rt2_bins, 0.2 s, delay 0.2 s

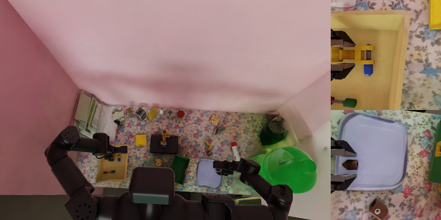R 246 -405 28, 1 31 -95, 100 -4 0, 37. L 290 336 24, -1 3 -100, -99 -17 1, 35. Camera 65 -43 1399, 40 2 -92, 6 -100 1

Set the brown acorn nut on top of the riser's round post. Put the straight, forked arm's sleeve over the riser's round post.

0 128 127 128 128 128 128 255 128 129 128 129 128 128 255
